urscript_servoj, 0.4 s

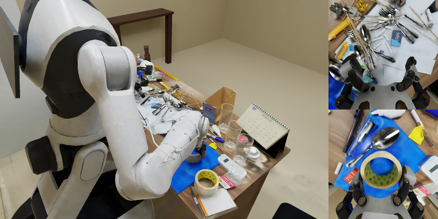R joints -97 -42 77 -110 -53 -12 61, 311 -281 29, 27 21 -94, 61 -79 0, 102. L joints 94 -77 -89 -108 74 -36 -57, 381 198 78, 48 -39 -79, -64 -77 0, 120. Camera -190 -734 784, 48 63 -61, 80 -60 0
servoj([-1.6907, -0.7257, 1.3389, -1.9269, -0.9256, -0.2123, 1.0598]) # right
rq_move(39) # right
servoj([1.6482, -1.3522, -1.5483, -1.8845, 1.2898, -0.6213, -0.9907]) # left
rq_move(0) # left

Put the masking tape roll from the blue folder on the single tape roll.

servoj([-1.7067, -0.7086, 1.3593, -1.9577, -0.9060, -0.2067, 1.0757]) # right
rq_move(127) # right
